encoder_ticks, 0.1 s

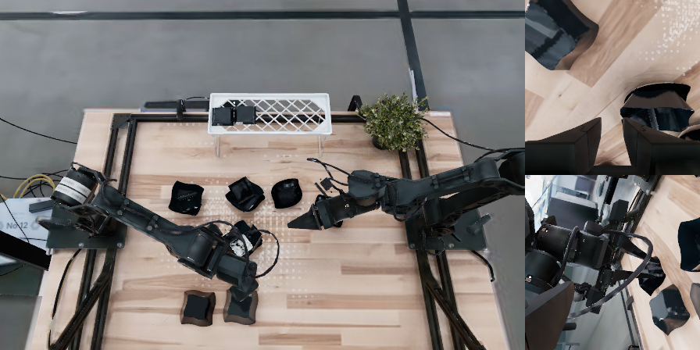R joints 1 71 28 31 -14 69, -46 -64 201, -25 94 -25, 35 -15 -93, 79. L joints -23 107 79 -48 -16 -58, -117 73 101, 15 -32 -94, 80 59 -7, 21. Camera -303 10 1049, 41 0 -91, 0 -100 0
2057,2855,2372,2401,1885,2837,79,1785,3262,2951,1497,1865,1389,21

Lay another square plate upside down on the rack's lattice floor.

2057,2855,2372,2401,1885,2837,80,1826,3252,2944,1536,1821,1291,20
